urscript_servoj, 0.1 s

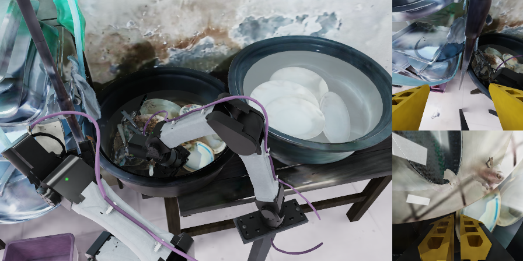R joints 51 111 70 -53 30 26, 267 -26 36, 35 -36 -87, 36 -80 48, 6. L joints 41 40 65 -66 33 24, 189 275 312, 84 1 -55, 2 -100 2, 93. Camera -362 129 945, 62 -21 -76, -32 -95 0
servoj([0.8917, 1.9440, 1.2280, -0.9213, 0.5177, 0.4493]) # right
rq_move(239) # right
servoj([0.7089, 0.6896, 1.1338, -1.1550, 0.5749, 0.4165]) # left
rq_move(0) # left

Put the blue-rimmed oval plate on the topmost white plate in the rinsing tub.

servoj([0.8810, 1.8992, 1.2954, -1.0883, 0.5220, 0.4353]) # right
rq_move(255) # right
